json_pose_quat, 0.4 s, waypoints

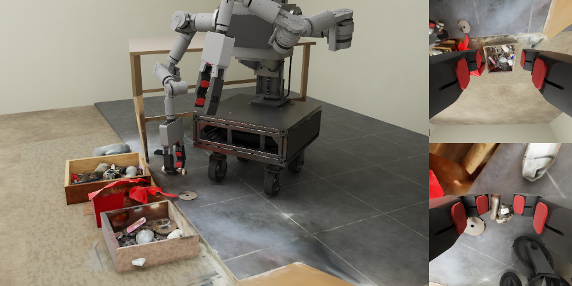R 302 -341 68, -2 6 -100, -99 -14 1, 32. L 596 29 545, 20 -14 -97, 63 78 2, 106. Base. Camera 1877 844 949, -81 -48 -34, -51 86 0
{"right": {"position": [0.302, -0.341, 0.068], "rotation": [0.019, -0.755, 0.655, 0.028], "gripper": 0.032}, "left": {"position": [0.596, 0.029, 0.545], "rotation": [0.117, 0.333, 0.935, -0.033], "gripper": 0.106}, "base": [0.000, 0.000, 0.000]}

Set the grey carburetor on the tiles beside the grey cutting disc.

{"right": {"position": [0.306, -0.338, 0.060], "rotation": [0.022, -0.752, 0.658, 0.027], "gripper": 0.022}, "left": {"position": [0.596, 0.030, 0.545]}, "base": [0.000, 0.000, 0.001]}
